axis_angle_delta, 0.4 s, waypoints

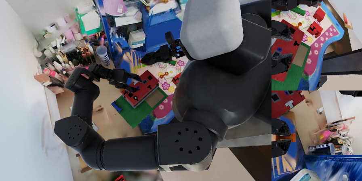R 329 -146 125, 73 50 -46, 51 -85 -12, 9. L 264 9 170, -63 -37 -68, -23 93 -30, 32. Camera 111 304 1000, 17 -30 -94, -86 -51 0

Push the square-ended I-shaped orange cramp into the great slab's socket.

right position: -5.1 6.3 4.8; rotation: 0.38 -0.44 0.82 25.7; gripper: 0.0
left position: -1.0 2.5 1.1; rotation: -0.37 0.70 0.61 28.7; gripper: 3.2
